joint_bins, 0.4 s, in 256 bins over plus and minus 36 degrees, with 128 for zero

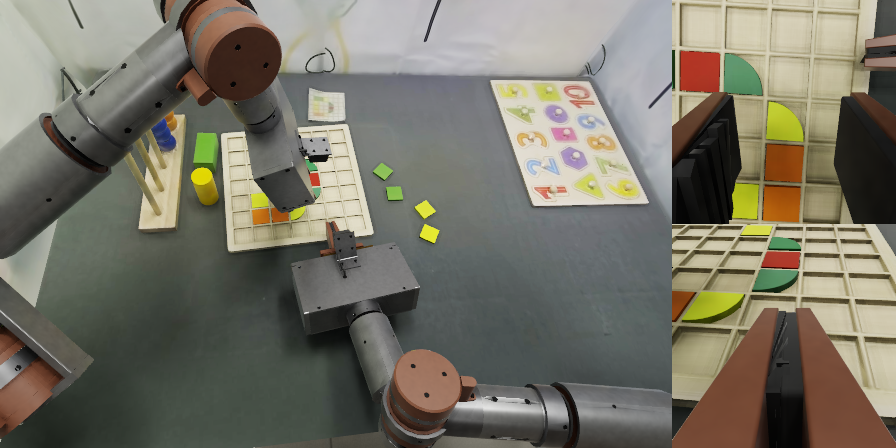R joints -55 111 19 -58 -41 72 85, 466 98 28, 92 16 -37, 17 -99 0, 0. L joints -129 -84 132 -90 -40 97 20, 516 142 88, 4 -30 -95, -99 -15 0, 31. Camera 205 163 564, 46 -12 -88, -8 -99 9

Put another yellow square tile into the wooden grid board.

128 128 128 128 128 128 128 0 129 110 143 138 153 124 75 107
